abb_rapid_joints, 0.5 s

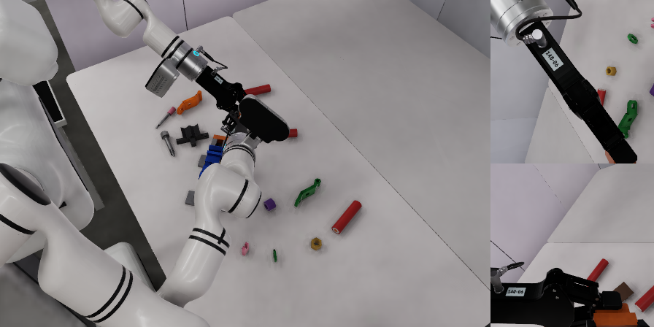R joints 23 100 -107 -97 -114 -45 -173, 421 -14 224, 48 72 -51, 49 -70 -52, 40. L joints -56 -72 160 88 121 -2 -113, 445 7 221, 46 -71 -53, -30 43 -85, 13. Camera 115 -540 935, 29 50 -82, 86 -51 0
T_ROB_R: MoveAbsJ [23.4,99.6,-107.2,-97.2,-114.0,-45.4,-172.5], vmax, fine, tool0;
T_ROB_R: g_MoveTo 40.3;
T_ROB_L: MoveAbsJ [-55.6,-71.6,159.7,88.1,121.4,-1.9,-112.6], vmax, fine, tool0;
T_ROB_L: g_MoveTo 12.8;

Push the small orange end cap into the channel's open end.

T_ROB_R: MoveAbsJ [23.3,99.7,-107.3,-97.2,-113.7,-45.4,-172.7], vmax, fine, tool0;
T_ROB_R: g_MoveTo 28.0;
T_ROB_L: MoveAbsJ [-55.0,-70.8,159.5,89.1,121.5,-1.8,-112.5], vmax, fine, tool0;
T_ROB_L: g_MoveTo 18.1;
